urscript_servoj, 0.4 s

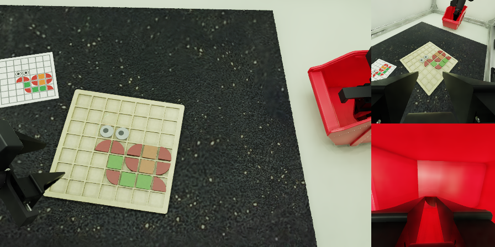R joints -21 117 80 -51 -1 -25, 353 -430 34, 1 0 -100, 7 -100 1, 23. L joints -17 59 28 -20 26 28, 227 138 124, 40 -59 -70, -83 -56 0, 53. Camera 9 3 691, 44 -11 -89, -5 -99 10
servoj([-0.3717, 2.0498, 1.3946, -0.8831, -0.0155, -0.4439]) # right
rq_move(188) # right
servoj([-0.3021, 1.0217, 0.4939, -0.3552, 0.4504, 0.4966]) # left
rq_move(101) # left

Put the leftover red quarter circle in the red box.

servoj([-0.3701, 2.0624, 1.3818, -0.8680, -0.0157, -0.4415]) # right
rq_move(208) # right
rq_move(104) # left
